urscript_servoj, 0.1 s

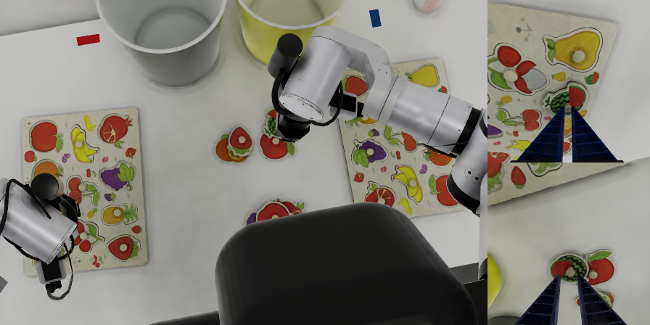R joints -55 -35 55 -82 -56 77 68, 397 -102 31, 5 4 -100, -96 27 -4, 25. L joints -14 60 -32 -113 36 78 -136, 311 354 29, 14 19 -97, -5 98 18, 11. Camera 104 31 1112, 21 -4 -98, -20 -98 0
servoj([-0.9646, -0.6050, 0.9609, -1.4293, -0.9756, 1.3362, 1.1822]) # right
rq_move(194) # right
servoj([-0.2435, 1.0540, -0.5580, -1.9666, 0.6320, 1.3672, -2.3768]) # left
rq_move(227) # left

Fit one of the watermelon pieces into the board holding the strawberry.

servoj([-0.9589, -0.5916, 0.9673, -1.4084, -0.9687, 1.3204, 1.1748]) # right
servoj([-0.2396, 1.0504, -0.5638, -1.9598, 0.6183, 1.3542, -2.3775]) # left
rq_move(255) # left
